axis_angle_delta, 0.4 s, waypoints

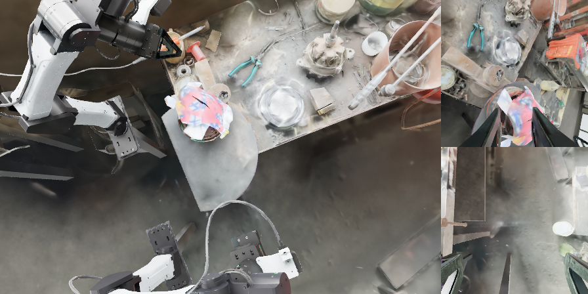R 274 -277 310, 50 -1 -87, -1 -100 1, 98. L 256 234 389, 65 -27 -71, 43 -64 64, 31. Camera 237 -91 1084, 5 12 -99, 92 -39 0

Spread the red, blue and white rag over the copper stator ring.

right position: 0.0 0.0 0.0; rotation: -0.08 -0.95 -0.30 0.1
left position: 0.4 0.3 0.4; rotation: 0.41 -0.67 -0.61 2.3; gripper: 3.2
